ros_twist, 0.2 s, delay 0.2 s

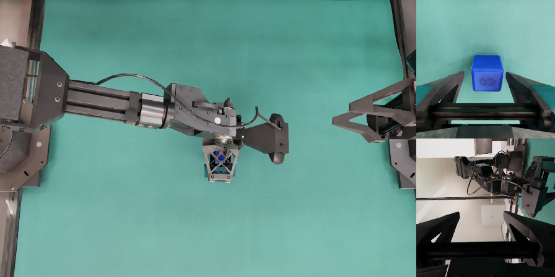R -7 -189 266, 0 100 1, -1 1 -100, 62. L -13 -1 25, -1 1 -100, -100 3 1, 62. Camera -164 14 792, 22 1 -97, 1 -100 -1

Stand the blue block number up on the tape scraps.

right_twist: {linear: {x: 0.000, y: 0.000, z: 0.000}, angular: {x: 0.00, y: 0.00, z: 0.00}}
right_gripper: {position: 0.063}
left_twist: {linear: {x: 0.003, y: 0.065, z: 0.207}, angular: {x: 0.00, y: 0.00, z: 0.00}}
left_gripper: {position: 0.063}
